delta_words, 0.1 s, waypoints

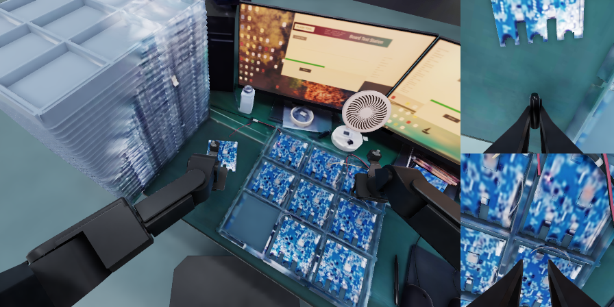R 398 604 217, 2 99 15, 99 0 -17, 28. L -58 615 254, 3 99 14, 98 0 -18, 10. Base. Camera 677, 0 86 51, 100 0 0

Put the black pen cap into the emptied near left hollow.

R left 1 tipaway 0 open 1 L right 0 tipnear 1 close 10 B490500490
